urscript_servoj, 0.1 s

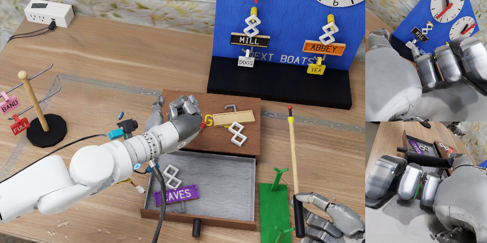R joints -76 -59 5 -116 125 -45 -27, 435 -156 160, 42 90 14, 3 -17 98, 13, tips -39 -148 231, -39 -171 232, -15 -140 134, 6 -140 130, 26 -146 123. L joints 32 56 54 -112 145 -4 -3, 623 119 171, 97 25 -1, 25 -97 0, 52, tips -46 140 226, -46 204 228, -16 156 126, 5 157 121, 24 162 112. Camera 36 -18 883, 59 12 -80, 20 -98 0
servoj([-1.3295, -1.0340, 0.0941, -2.0189, 2.1773, -0.7871, -0.4684]) # right
rq_move(219) # right
set_thumb([-0.039, -0.148, 0.231]) # right
set_index([-0.039, -0.171, 0.232]) # right
set_middle([-0.015, -0.140, 0.134]) # right
set_ring([0.006, -0.140, 0.130]) # right
set_little([0.026, -0.146, 0.123]) # right
servoj([0.5512, 0.9805, 0.9376, -1.9531, 2.5237, -0.0782, -0.0596]) # left
rq_move(114) # left
set_thumb([-0.046, 0.140, 0.226]) # left
set_index([-0.046, 0.204, 0.228]) # left
set_middle([-0.016, 0.156, 0.126]) # left
set_ring([0.005, 0.157, 0.121]) # left
set_little([0.024, 0.162, 0.112]) # left

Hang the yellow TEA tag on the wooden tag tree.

servoj([-1.2008, -1.0594, 0.0278, -1.9481, 2.2125, -0.8069, -0.4914]) # right
rq_move(255) # right
set_thumb([-0.040, -0.147, 0.231]) # right
rq_move(108) # left
set_thumb([-0.046, 0.141, 0.226]) # left
